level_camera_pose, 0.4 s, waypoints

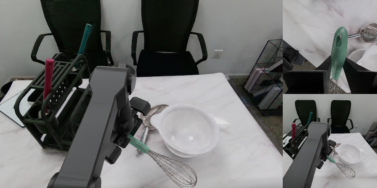R -33 447 266, 10 99 9, 52 -13 85, 18. Camera 642, 1 70 71, 100 -1 0
R492612316510599509552487585018

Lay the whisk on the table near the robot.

R487637310520598493540498592013
